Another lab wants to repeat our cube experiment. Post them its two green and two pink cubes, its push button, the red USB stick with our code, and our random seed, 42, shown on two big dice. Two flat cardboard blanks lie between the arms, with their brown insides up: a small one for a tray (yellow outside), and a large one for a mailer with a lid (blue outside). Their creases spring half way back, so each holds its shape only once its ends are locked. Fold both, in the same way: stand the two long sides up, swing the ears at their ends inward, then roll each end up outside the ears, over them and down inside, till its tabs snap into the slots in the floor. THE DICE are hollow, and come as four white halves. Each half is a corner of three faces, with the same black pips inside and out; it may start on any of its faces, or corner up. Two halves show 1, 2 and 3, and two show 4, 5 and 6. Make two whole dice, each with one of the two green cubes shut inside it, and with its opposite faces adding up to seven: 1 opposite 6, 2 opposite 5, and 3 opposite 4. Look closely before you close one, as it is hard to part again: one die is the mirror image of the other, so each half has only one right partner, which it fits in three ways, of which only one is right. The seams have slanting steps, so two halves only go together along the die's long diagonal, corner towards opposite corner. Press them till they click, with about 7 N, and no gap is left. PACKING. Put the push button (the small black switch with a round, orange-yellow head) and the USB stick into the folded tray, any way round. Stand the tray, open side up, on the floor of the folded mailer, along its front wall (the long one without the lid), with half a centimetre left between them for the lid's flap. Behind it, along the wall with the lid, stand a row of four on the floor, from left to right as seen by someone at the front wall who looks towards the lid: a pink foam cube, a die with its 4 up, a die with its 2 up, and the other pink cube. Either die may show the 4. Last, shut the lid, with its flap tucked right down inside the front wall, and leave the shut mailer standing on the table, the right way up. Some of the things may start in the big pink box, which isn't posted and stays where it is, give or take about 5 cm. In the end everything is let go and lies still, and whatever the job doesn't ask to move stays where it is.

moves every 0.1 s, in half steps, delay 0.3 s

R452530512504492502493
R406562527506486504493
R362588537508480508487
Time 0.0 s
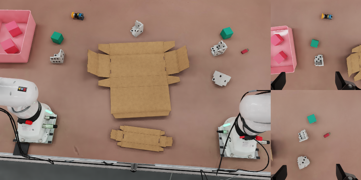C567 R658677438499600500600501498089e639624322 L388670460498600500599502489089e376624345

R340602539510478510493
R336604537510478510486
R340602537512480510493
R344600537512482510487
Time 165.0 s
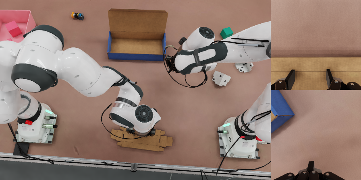C567 R551770391474597502581523445000e621627327 L511794310500600500599500486060e431646337

L502506500
L498494500
L500482474500500500529
L502468446500500500529
L503460428500500500528
L499462410500500500516
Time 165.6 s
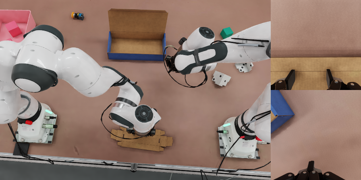C567 R551770391474597502581523445000e621627327 L511794310500600500599500486060e431646336

L493468408
L487474414502494504500
L487480428502494504500
L492482450502494504500
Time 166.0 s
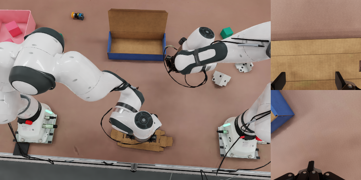C567 R551770391474597502581523445000e621627327 L511792300501600499599498483089e431646334

L496494466502494502500
L498502476502494502500
L500510478502494502500
L500514480502494502500
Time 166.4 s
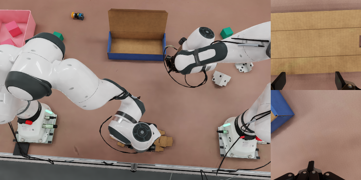C567 R551770391474597502581523445000e621627327 L509791290501600499598499483088e431646330

L502518480502494502500
L506518486502494502500
L510518490
L514518494
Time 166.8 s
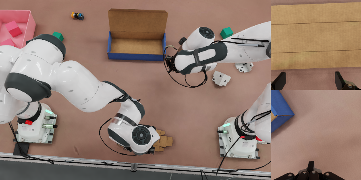C567 R551770391474597502581523445000e621627327 L508792288501600499599499483088e431646329

L514518496
L514514494
L514508492
L514504490
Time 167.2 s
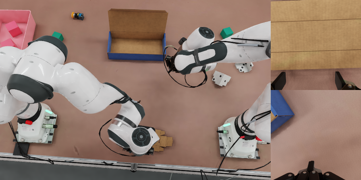C567 R551771391474597502581523445000e621627328 L507794287500600499599500483088e432648328

L514502490
L514500490
L512502492
L510502492
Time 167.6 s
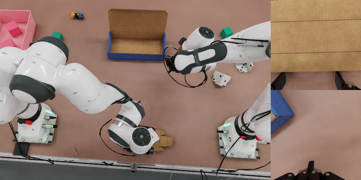C567 R551771391474597502581523445000e621627328 L507796288499600499599500483088e433649328

L506502496
hold
hold
L498498504
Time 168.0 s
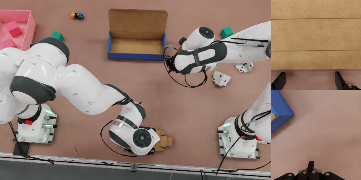C567 R551771391474597502581523445000e621627328 L509796286500600499599500485088e434649327

L498498504
hold
hold
hold
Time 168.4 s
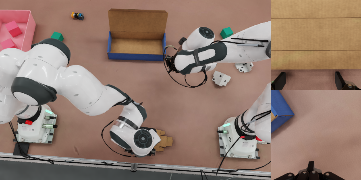C567 R551771391474597502581523445000e621627328 L509796286500600500599500486088e434650327

L500498512
L502496522500498500500
L506496548500488500500
L511496572500480500500
L507494588498476500500
L501492594498478500500
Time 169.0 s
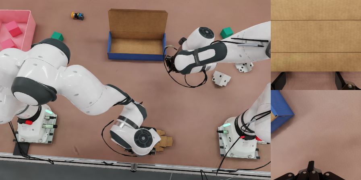C567 R551771391474597502581523445000e621627328 L509796287500600500599500486088e434650327

L491492592496482500500
L481490588496486500500
L475488584496490498500
L469488586496492498500
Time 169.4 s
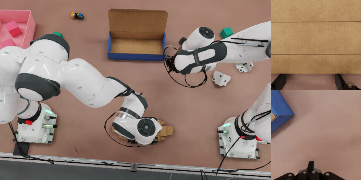C567 R551771391474597502581523445000e621627328 L513797301499600502600501496088e435650332

L465488588494496498500
L463488590
L463488590
L461488590496504500500
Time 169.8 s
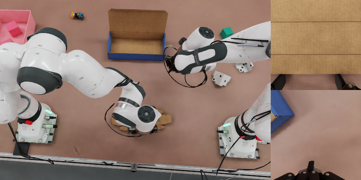C567 R551771391474597502581523445000e621627328 L513797314500600502600500503089e434649336

L500500500500500500500
L500500500
L502500472
L502500470
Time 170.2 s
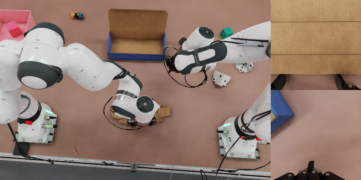C567 R551771391474597502581523445000e621627328 L512797323500600502600500504089e433648340

L502500480
L502502492
hold
hold
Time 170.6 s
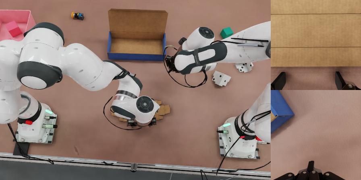C567 R551771391474597502581523445000e621627328 L512797321500600502600500504089e432648340

hold
hold
hold
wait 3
L500492494498500500500
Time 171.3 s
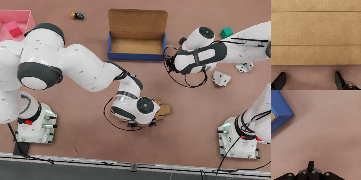C567 R551771391474597502581523445000e621627328 L512797321500600502600500504089e433648339

L500486490494500500500
L498486502
L496486514
L490486530
L486486542496504500500
L482486548496506500500
L478486550496508500500
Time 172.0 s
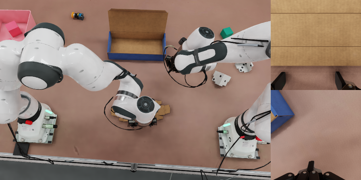C567 R551771391474597502581523445000e621627328 L513797321500600502600500504089e433648340

L472488552496508500500
L468486552496508500500
L468486550496508500500
L466484550496510500500
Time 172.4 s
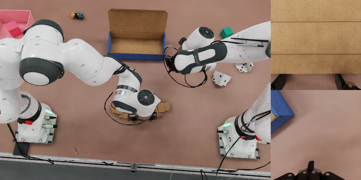C567 R551771391474597502581523445000e621627328 L513797330500600502600500503089e432648343

L464484548496510500500
L464484542496508500500
L464484534496506500500
L468484520496506500500
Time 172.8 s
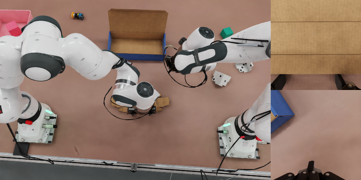C567 R551771391474597502581523445000e621627328 L512797338500600502600500500089e431648347

L470484514496506500500
L470484512496506500500
L470484512496504500500
L470484514
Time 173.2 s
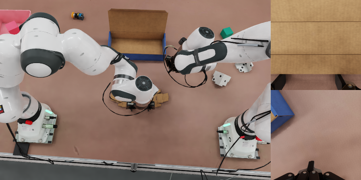C567 R551771391474597502581523445000e621627328 L511797344499600501600501499089e430647349

L470484516496504500500
L470484514496506500500
L470484508496504500500
L472484502
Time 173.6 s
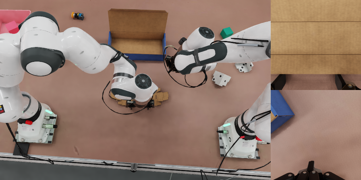C567 R551771391474597502581523445000e621627328 L510797347499600501600501498089e430647350

L472484498
L474484496
L474484496
L474484496
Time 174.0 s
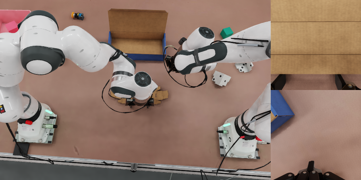C567 R551771391474597502581523445000e621627328 L510797349499600501600501497089e429647351

L476484496
L484486496
L494488496
L502494496
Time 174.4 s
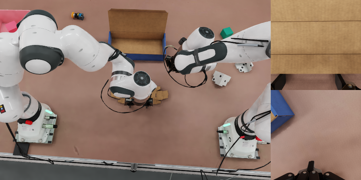C567 R551771391474597502581523445000e621627328 L508797349499600500600501496089e429646351

L506500496
L506504498
L506506500
L504506500
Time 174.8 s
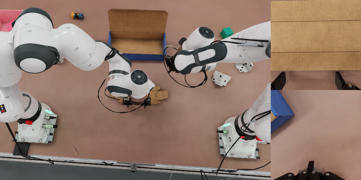C567 R551771391474597502581523445000e621627328 L506795348499600500600501496089e426644351

L504506500
L504506500
L504506500
L504506500
L504506500
L504506500
L504506500
L504504500
L504504502
L506502502
L506500502
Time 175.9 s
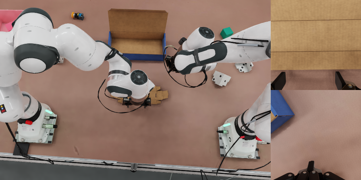C567 R551771391474597502581523445000e621627328 L506795348499600500600501496089e426644351

L504500502
hold
hold
hold
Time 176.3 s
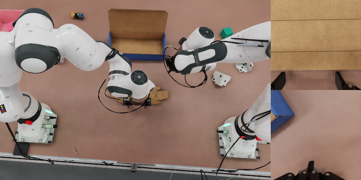C567 R551771391474597502581523445000e621627328 L506795348500600499600500496089e427645351

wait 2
L490468494504512500500
L482438488506522498500
L474436498514544500500
L462440508520562500500
R462518468 L452454520526574502500
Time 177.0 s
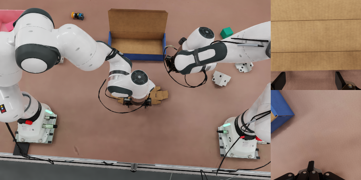C567 R551771391474597502581523445000e621627328 L507795348500600499600500494089e426644351

R423536437500498500500 L446466526530578504500
R389556409 L444474528530580506500
R371574395 L446478530530582508500
R369582399498502496500 L448478532530582510500
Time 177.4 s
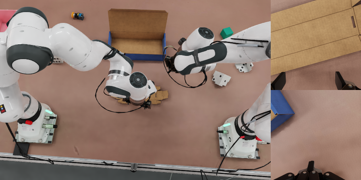C567 R550771390474596501581523446000e620627327 L506790348502600507594501465089e423641349

R373584409 L450476532532582512500
R387576427500504498500 L450476532532580514500
R398566441 L450474532532580516500
R432548465 L452474532532580518500
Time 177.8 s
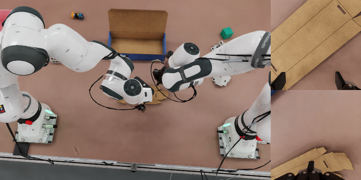C567 R533777373474596500583523449000e610630326 L502789352503598519571511431089e421639347

R460532484500506500500 L452474532534580520500
R480518500500506500500 L452474532534578522500
R490510504498506500500 L454474530534578524500
R494506504498506500500 L462474522526554518500
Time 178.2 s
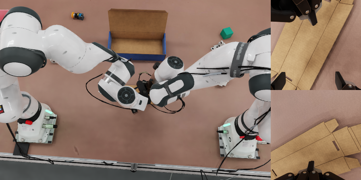C567 R521785364474597500584522450000e598635326 L498789355505596529542524412089e420638346

R496506504498506500500 L470474516518532510500
R496508502498506500500 L478474512510516504500
R496508500 L482474510508510500500
R496508498 L482476510506508498500
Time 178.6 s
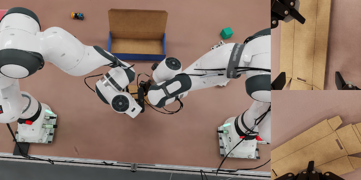C567 R519786363474597500583522450000e596636326 L494789359506591540503540409089e419637344

R498506498 L482476510506506498500
L482478508506504498500
L488482504
L492490502
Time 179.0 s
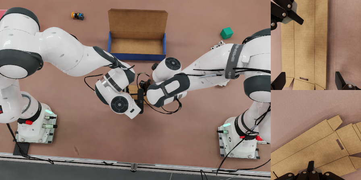C567 R518787364474597500582522447000e595637326 L494789359507591542499542409089e419637344

hold
L502504498
L504508498
L504508498
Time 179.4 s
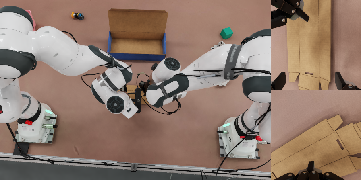C567 R518787364475597500582522447000e594637326 L491785360508589544496544410089e415635342

L504508498
L504508498
L504508498
L504508498
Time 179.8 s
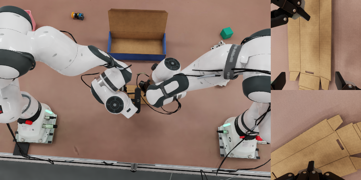C567 R518787364475597500582522447000e594637326 L491785360509589544497545411089e414634342

L504508498
L504508498
L506506500
L506504500
L508502500
L506500500
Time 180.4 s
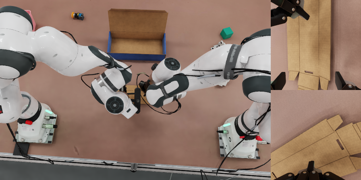C567 R518787364475597500582522447000e594637326 L491785360508589544497544410089e415634342

L504500500
hold
hold
hold
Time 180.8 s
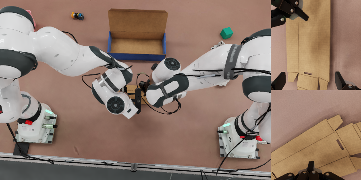C567 R518787364475597500582522447000e594637326 L491786360508589544497544410089e415635342

hold
R496508502 L500504502
R492520506 L498510504
R492526506 L498516504
R490530504 L498520506
R490536504 L500520506
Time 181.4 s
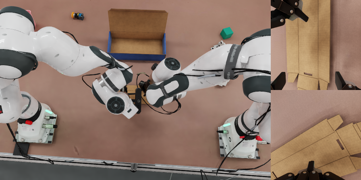C567 R518787364474597500582522448000e594637326 L492786360508589544497544410089e416635343

R490540504 L502516504
R492546504 L502512504
R494550506 L504508502
R500562504 L502506502
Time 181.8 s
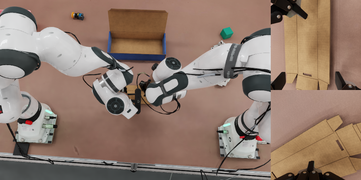C567 R518788364474596499582522448000e594638327 L491788361508589545497545411089e417636343

R502570504 L502504500
R504572504 L502504500
R502564504 L502504500
R506574504 L502504500
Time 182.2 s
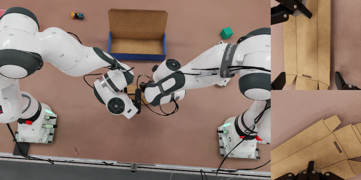C567 R519791363473596498582522448000e592639328 L491789361508589545497545411089e418637344

R508580502502502494500 L502504500
R510586502502502492500
R512592500502502492500
R514598500500502490500
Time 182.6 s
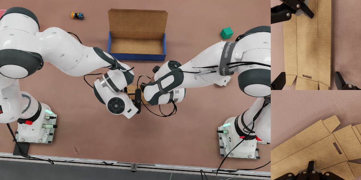C567 R519792363471596499582525448000e592640331 L491790362508589545497545411089e419637344

R516602500500502490500
R518608498498502488500
R518608498498502488500
R518608498496502488500
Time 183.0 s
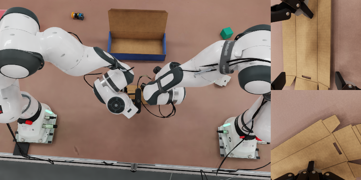C567 R519792363469595501581527449000e593640333 L492790361508589544497544410089e419637344

R518608498496502486500
R518608498496502486500
R518608498496502486500
R518608498496502486500
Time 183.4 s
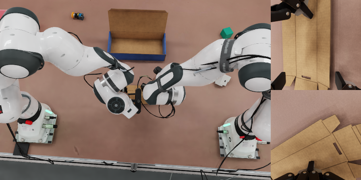C567 R519792363468595502581528449000e593640335 L492790361508589544497544410089e419637344

R518608498496502486500
R518608498496502486500
R518608498496502486500 L500500510
R518608498496502486500 L500500522
R518608498496502486500 L500500524
R518608498496502486500 L500500524
R518608498496502486500 L500500520
R518608498496502486500 L500498518
